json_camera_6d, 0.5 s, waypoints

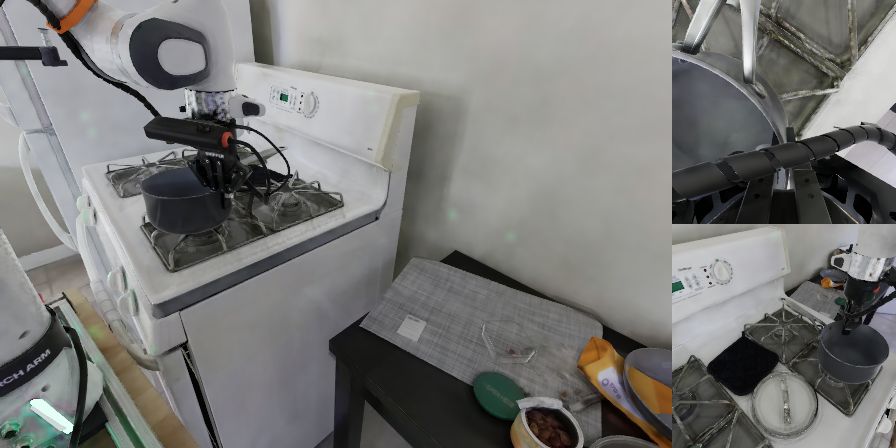R -228 -45 667, -7 86 51, 95 21 -23, 8. Camera 404, 2 -86 -52
{"arm": {"position": [-0.228, -0.045, 0.667], "rotation": [0.301, -0.468, 0.831, 0.951, 0.211, -0.226], "gripper": 0.008}}

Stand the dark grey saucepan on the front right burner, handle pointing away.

{"arm": {"position": [-0.222, -0.051, 0.683], "rotation": [0.281, -0.491, 0.825, 0.957, 0.204, -0.205], "gripper": 0.000}}
